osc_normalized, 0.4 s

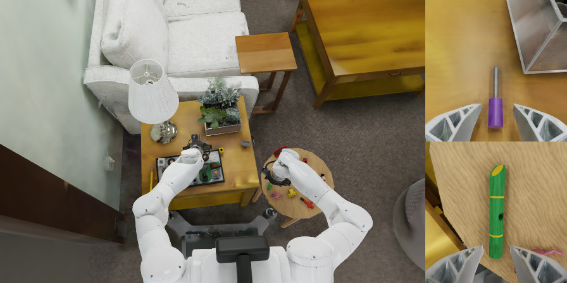R 371 -252 59, 1 0 -100, -55 -83 -1, 33. L 625 92 29, 63 -13 -76, -4 -99 13, 30. Camera 17 59 1433, 40 -2 -92, -7 -100 -1

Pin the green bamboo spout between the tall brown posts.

[0.000, 0.000, 0.000, 0.000, 0.000, 0.000, 0.40, 0.053, -0.012, -0.058, -0.002, 0.005, 0.002, 0.45]
